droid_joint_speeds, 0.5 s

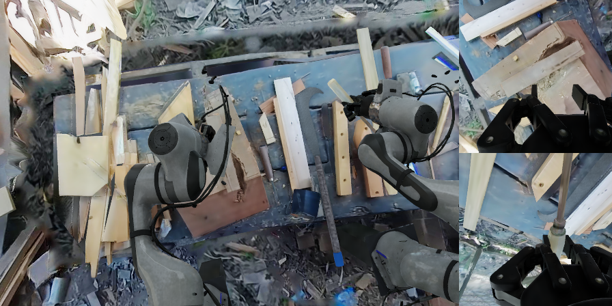R joints -21 -2 29 -136 17 157 -32, 581 -292 229, 37 16 -91, -41 91 -1, 29. L joints -19 1 5 -107 -15 106 -72, 529 197 347, -9 -23 -97, -88 47 -3, 60. Camera 450 156 1424, 6 -1 -100, -26 -97 0

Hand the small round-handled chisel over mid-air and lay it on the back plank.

[0.18, 0.47, -0.46, 0.41, -0.74, 0.08, 1.02, 1.00, 0.00, 0.00, 0.00, 0.00, 0.00, 0.00, 0.00, 0.32]
